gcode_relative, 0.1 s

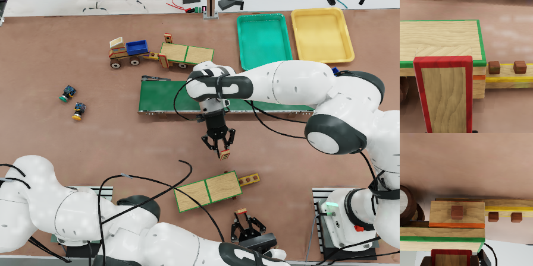R 193 -47 106, -84 -22 -49, 28 -96 -5, 31. L -36 -113 44, 82 27 -50, 28 -96 -4, 31. Camera -22 4 1024, 31 4 -95, 1 -100 -4

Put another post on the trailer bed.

T1 G91 G1 X-1.5 Y-0.2 Z-4.3 A0.0 B0.0 C0.0 S0.0
T2 G91 G1 X4.4 Y1.1 Z0.7 A0.0 B0.0 C0.0 S0.0
